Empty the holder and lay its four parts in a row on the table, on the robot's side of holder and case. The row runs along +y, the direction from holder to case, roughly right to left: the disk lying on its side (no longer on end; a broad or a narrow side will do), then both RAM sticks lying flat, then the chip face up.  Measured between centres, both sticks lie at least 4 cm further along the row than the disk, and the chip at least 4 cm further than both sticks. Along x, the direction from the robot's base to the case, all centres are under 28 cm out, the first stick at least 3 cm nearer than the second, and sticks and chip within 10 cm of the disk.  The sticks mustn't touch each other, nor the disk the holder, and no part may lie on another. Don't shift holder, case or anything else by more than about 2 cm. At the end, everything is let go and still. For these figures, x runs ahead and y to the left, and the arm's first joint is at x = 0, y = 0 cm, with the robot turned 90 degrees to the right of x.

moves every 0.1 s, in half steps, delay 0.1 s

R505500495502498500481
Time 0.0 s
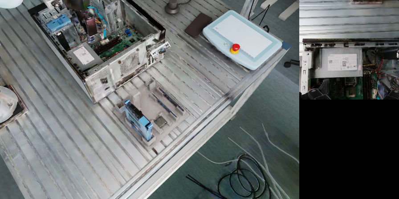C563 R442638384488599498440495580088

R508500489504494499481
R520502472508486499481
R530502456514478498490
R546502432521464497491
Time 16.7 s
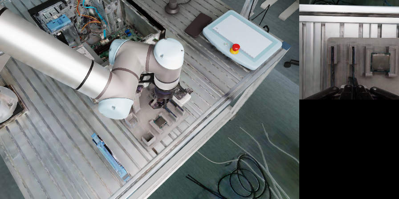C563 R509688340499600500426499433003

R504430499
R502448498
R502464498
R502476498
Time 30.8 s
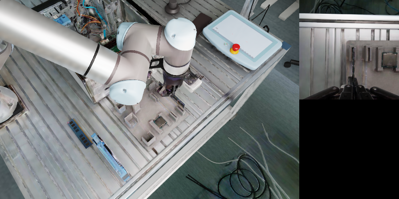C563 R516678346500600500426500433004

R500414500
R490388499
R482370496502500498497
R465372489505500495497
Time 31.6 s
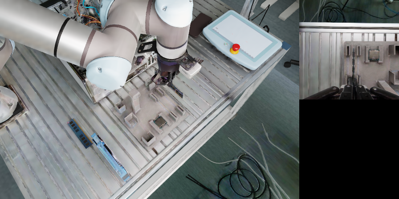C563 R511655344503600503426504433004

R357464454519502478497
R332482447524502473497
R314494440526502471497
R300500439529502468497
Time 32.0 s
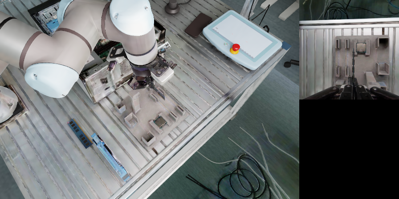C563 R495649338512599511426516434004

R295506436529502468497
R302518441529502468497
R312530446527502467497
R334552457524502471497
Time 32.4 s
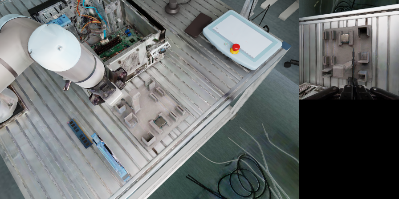C563 R471649330524594522429533438004

R355568466522502473497
R382590478519500476497
R403606487517500478497
R428620496515500482497
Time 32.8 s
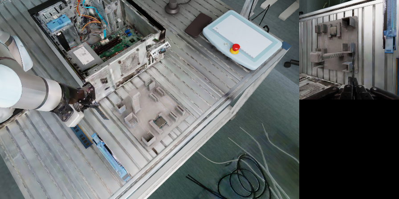C563 R452656325535589531433546442004

R445630503514500484497
R463638507512500487497
R474642511510500489497
R482628512507500493497
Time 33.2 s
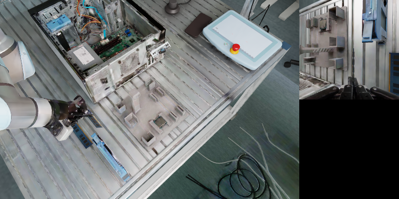C563 R445671324541584535437554445004

R488612511505500495497
R493588509
R495568507
R497548506
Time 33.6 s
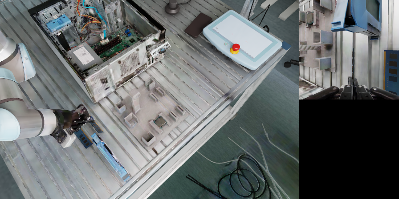C563 R444685325543582537438557446004

R497534504
R497522504
R497512504
R499506504502500500514
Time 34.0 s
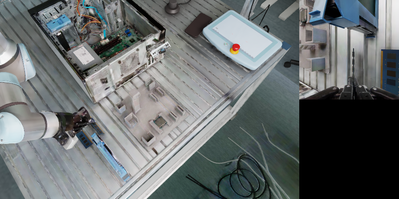C563 R443690325543582537438557446004

R499504504502500500512
R499502504502500500512
R500502502500500500512
hold
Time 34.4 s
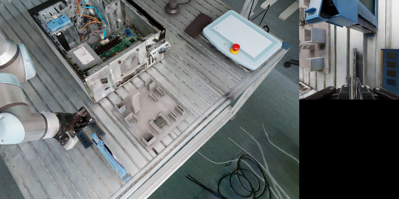C563 R443690325543582538438557446014

hold
hold
hold
hold
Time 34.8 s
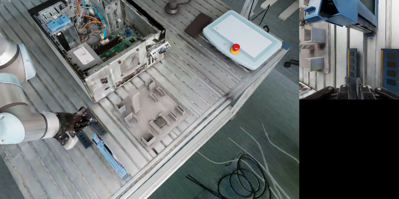C563 R443690325544582538438557446015

hold
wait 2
R495496495
R487492490
R478484481
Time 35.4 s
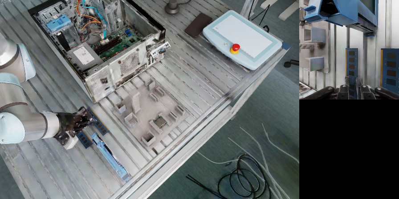C563 R443690325543582537438557446015

R469474474
R473460476497500504500
R481446479
R489422488495500507500
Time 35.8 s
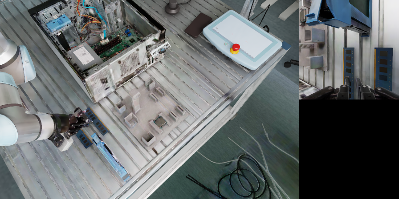C563 R440688323543582537438557446015

R499402496493500509500
R506388501490500511500
R511380506488498513500
R521378507486492512500
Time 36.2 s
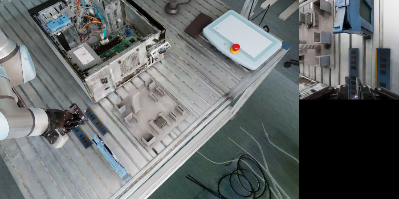C563 R439677322540585535436553444015

R531380508484486512500
R547388508480476511538
R564394507478468511538
R588410506474452511538
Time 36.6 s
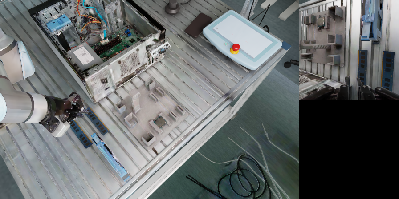C563 R443663323534589531437546438015

R610424507470440510538
R642446507466418510528
R669464507463402507514
R693482506459388507500
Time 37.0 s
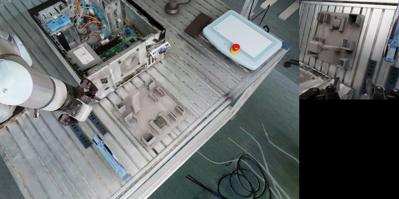C563 R455654323523594527452535419053

R709496506457378506500
R707504506457380506500
R699510505459384507500
R677526506465392507500
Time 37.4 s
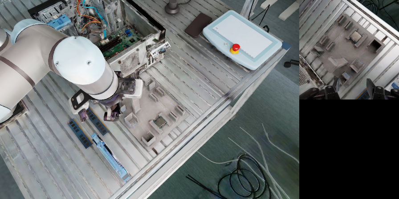C563 R478652324509598518495518402054

R657538505469400506500
R628564505473410504500
R606584504477416503500
R578604503484428502500
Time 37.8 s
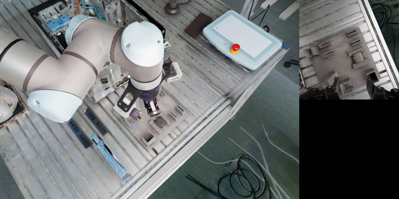C563 R497656324501600506537505407054

R554618501490438501500
R532606500494454501500
R518590500496466499500
R506564501498478500500
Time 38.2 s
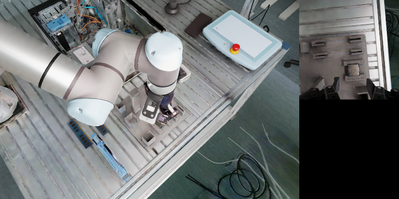C563 R505669324500600501560500420054

R502540500500488500500
R500524500500494500500
R500514500
R500508500
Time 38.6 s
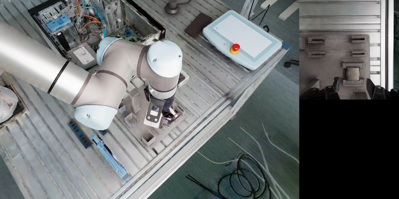C563 R506674324500600500565500424054

R500506500
hold
hold
hold
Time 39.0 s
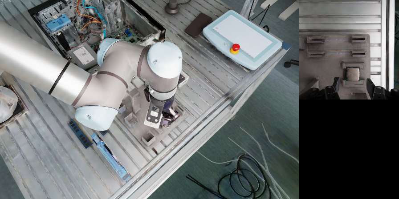C563 R506675324500600500565500424054

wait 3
R500508498
R500518498
R501544494
R501568492
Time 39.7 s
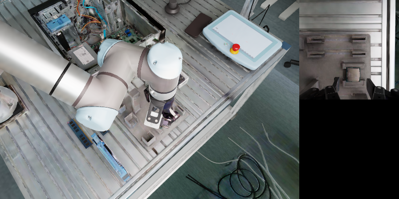C563 R506676324500600500565500424054

R501576492
R501578494
R501566496
R500554498
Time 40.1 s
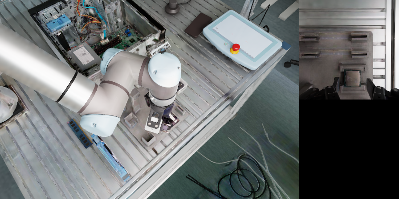C563 R506684324500600500565500424054

R500540498
R500528500
R500518500
R500510500
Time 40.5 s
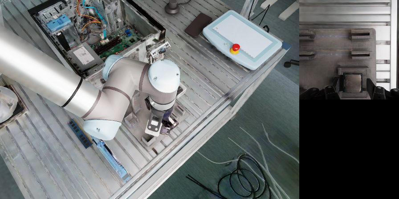C563 R506690324500600500565500424054

R500506500500500500460
R500502500500500500460
R500500500500500500460
hold
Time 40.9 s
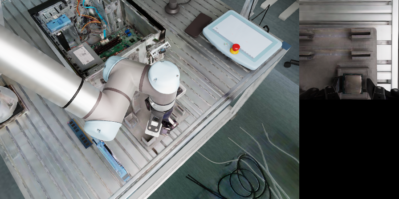C563 R506691324500600500565500424049

R500490500500500500460
R500482500500500500464
R500460500500500500464
R500438500500500500464
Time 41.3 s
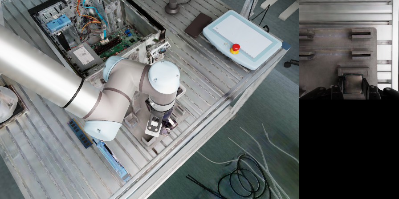C563 R506691324500600500565500424037

R502432498
R502436498
R502452498
R502468498
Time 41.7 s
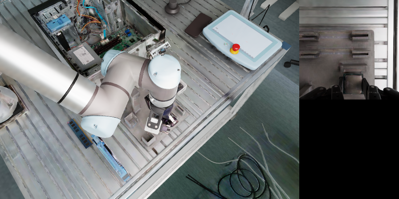C563 R505684324500600500565500424037

R502478498
R502486498
R502490498
R502492498
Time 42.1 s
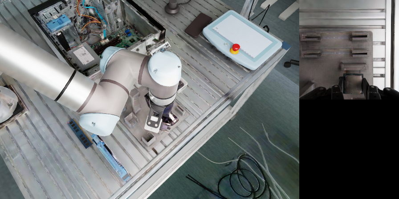C563 R505682324500600500565501424037

R502492498
R502494498
R502496498
hold
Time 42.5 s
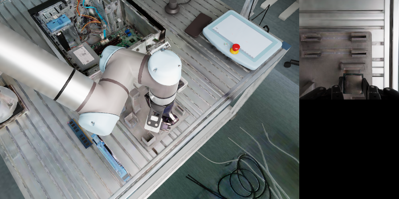C563 R506681324500600500565500424037

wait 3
R498492500
R498480500
R496448499
R494418499
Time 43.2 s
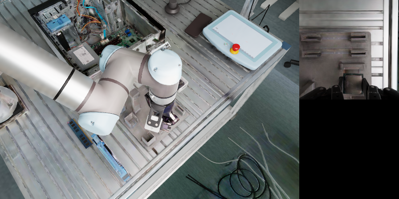C563 R506680323500600500565500424037

R478394497
R461380493
R431388487
R406400481
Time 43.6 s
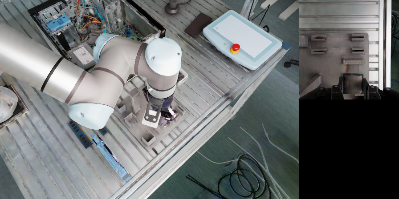C563 R504668323500600500565500424037

R368426474
R339448468
R315464465
R297474462
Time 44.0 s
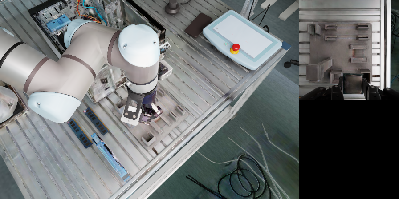C563 R490658320500600500565500424037

R287484465
R282490470
R279508490
R281522509
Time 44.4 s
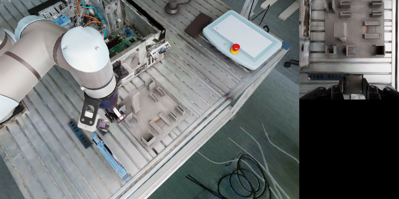C563 R465655315500600500565500424037

R291546538
R300564564
R319580586
R335588601
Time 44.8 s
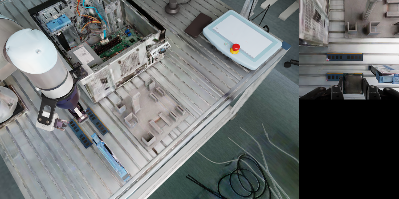C563 R440658318500600500565500424037

R362592598
R381592591
R405596576
R423596562
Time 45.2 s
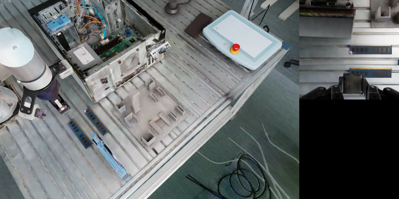C563 R422669329500600500565500424037

R443600547
R459602537
R472596525
R482592516
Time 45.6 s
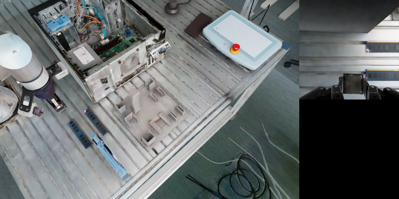C563 R415680335500600500565500424037

R488576511
R491562507
R493546505
R495534503
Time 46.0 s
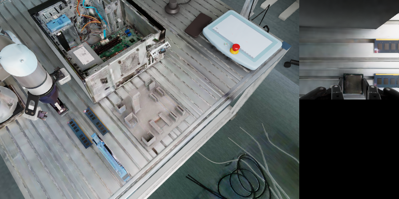C563 R413690337500600500565500424037

R497522504
R497514504
R497508504500500502514
R497504504500500502514
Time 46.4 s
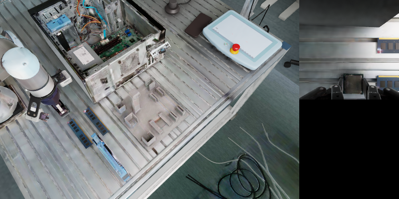C563 R413692337500600500565500424037

R498504502500500502514
R498502502500500500514
R498502500500500500513
hold
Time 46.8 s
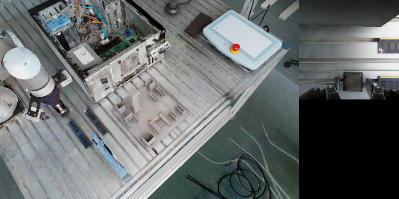C563 R413693337500600500565500424051

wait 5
R502492500
R502486500
R500468500
R502448500
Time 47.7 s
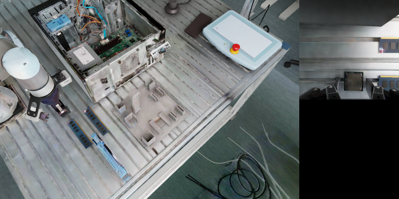C563 R413693337500600500565500424051

R502416500
R502388500
R502370500
R500360500
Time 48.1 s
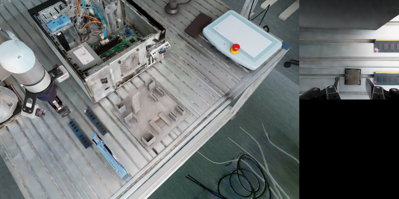C563 R413684337500600500565500424051

R500378500
R498400500
R498432500
R500458500
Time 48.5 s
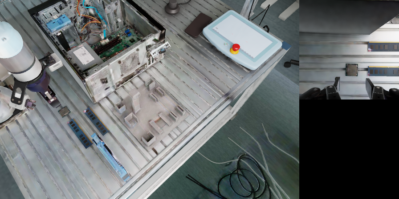C563 R413670337500600500565500424051

R500476500
R500486500
R500492500
R502496500
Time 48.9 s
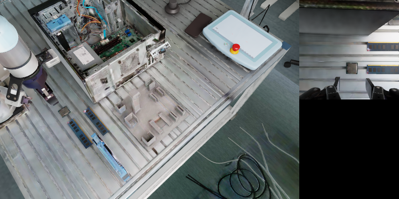C563 R413666337500600500565500424051

hold
hold
hold
hold
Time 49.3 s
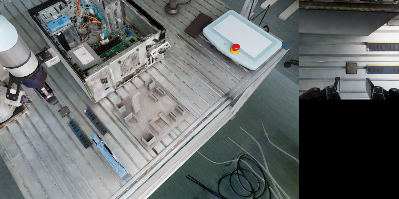C563 R413665337500600500565500424051

hold
hold
hold
hold
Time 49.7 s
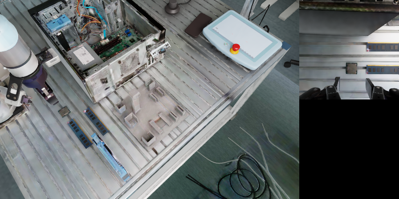C563 R413665337500600500565500424051

hold
hold
hold
hold
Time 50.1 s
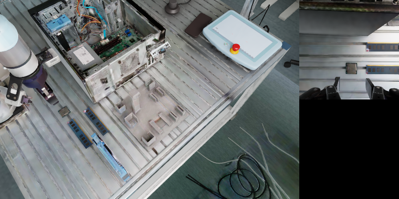C563 R413665337500600500565500424051

hold
hold
hold
hold
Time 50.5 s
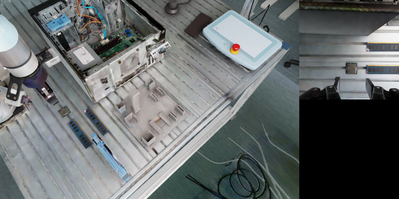C563 R413666337500600500565500424051

done
